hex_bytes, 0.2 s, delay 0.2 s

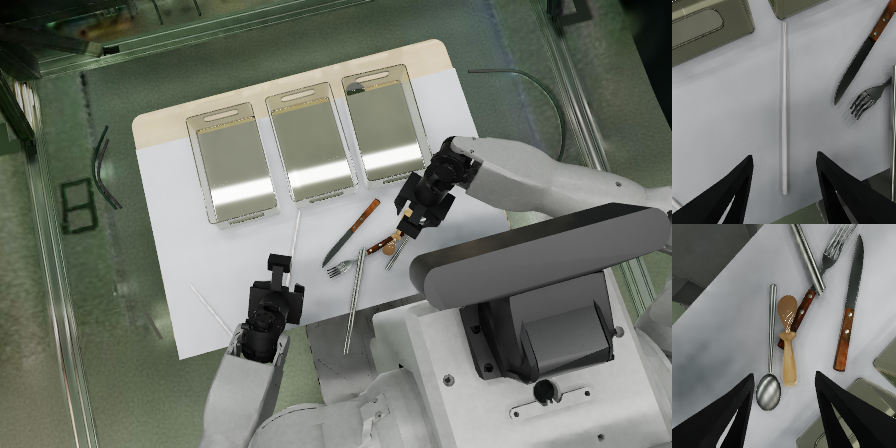R 159 1029 216, -22 92 -32, -85 -2 53, 55. L -117 1039 68, 6 88 47, 99 1 -14, 55. Camera 1124, 0 98 19, 100 0 0

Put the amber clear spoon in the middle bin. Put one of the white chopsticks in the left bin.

8068027FB7F57F68036547F98098027EE7F1814622
